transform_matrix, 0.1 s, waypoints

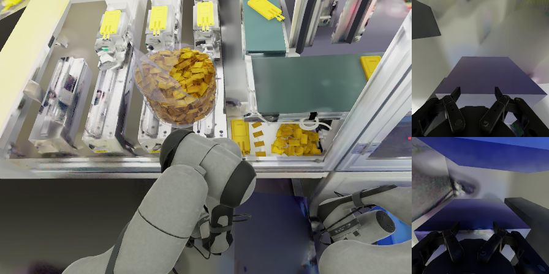R 228 -361 337, 0 25 -97, -100 6 1, 88. L 258 46 338, -2 -41 -91, 100 -6 1, 88. Camera 10 18 1558, 53 7 -85, -1 -100 -9
right matrix: -0.059 -0.998 0.002 0.228 -0.966 0.058 0.251 -0.361 -0.250 0.012 -0.968 0.337; gripper: 0.088
left matrix: 0.061 0.998 -0.020 0.258 0.912 -0.064 -0.405 0.046 -0.406 0.007 -0.914 0.338; gripper: 0.088

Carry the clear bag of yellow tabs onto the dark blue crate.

right matrix: -0.092 -0.995 -0.034 0.243 -0.969 0.081 0.234 -0.330 -0.230 0.055 -0.972 0.430
left matrix: 0.002 1.000 -0.007 0.273 0.904 -0.005 -0.426 0.058 -0.426 -0.006 -0.904 0.431
